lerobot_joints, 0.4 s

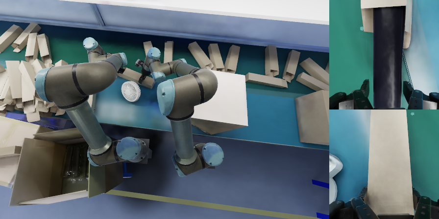R joints 112 -54 95 -139 -70 136, 539 241 30, -2 36 -93, 93 -34 -15, 69. L joints 105 -57 97 -145 -93 -55, 636 512 46, 24 1 -97, -91 34 -22, 60. Camera -40 34 972, 34 2 -94, 7 -100 1
{"right_j1.pos": 112.0, "right_j2.pos": -54.1, "right_j3.pos": 95.4, "right_j4.pos": -138.7, "right_j5.pos": -70.0, "right_j6.pos": 135.7, "right_grip.pos": 79, "left_j1.pos": 104.7, "left_j2.pos": -56.7, "left_j3.pos": 97.3, "left_j4.pos": -144.9, "left_j5.pos": -93.1, "left_j6.pos": -55.2, "left_grip.pos": 68}

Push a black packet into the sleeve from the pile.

{"right_j1.pos": 112.0, "right_j2.pos": -54.1, "right_j3.pos": 95.4, "right_j4.pos": -138.7, "right_j5.pos": -70.0, "right_j6.pos": 135.7, "right_grip.pos": 78, "left_j1.pos": 112.3, "left_j2.pos": -41.6, "left_j3.pos": 63.7, "left_j4.pos": -105.7, "left_j5.pos": -101.0, "left_j6.pos": -45.9, "left_grip.pos": 68}
